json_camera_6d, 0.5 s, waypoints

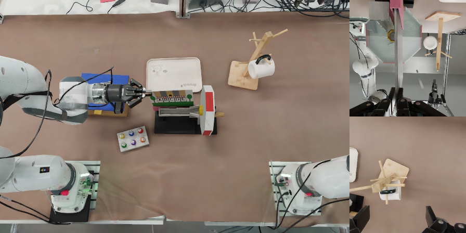R 471 -397 738, -3 32 95, 98 -17 9, 86. L -107 -99 865, 100 0 -5, 2 -93 36, 4. Camera 1046, -1 -32 -95
{"right": {"position": [0.471, -0.397, 0.738], "rotation": [-0.191, -0.933, 0.305, 0.981, -0.171, 0.092], "gripper": 0.086}, "left": {"position": [-0.107, -0.099, 0.865], "rotation": [0.050, 0.357, 0.933, 0.021, -0.934, 0.356], "gripper": 0.004}}

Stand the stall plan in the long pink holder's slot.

{"right": {"position": [0.471, -0.397, 0.738], "rotation": [-0.191, -0.933, 0.305, 0.981, -0.171, 0.092], "gripper": 0.086}, "left": {"position": [-0.095, -0.093, 0.872], "rotation": [0.007, 0.341, 0.940, 0.043, -0.939, 0.340], "gripper": 0.000}}
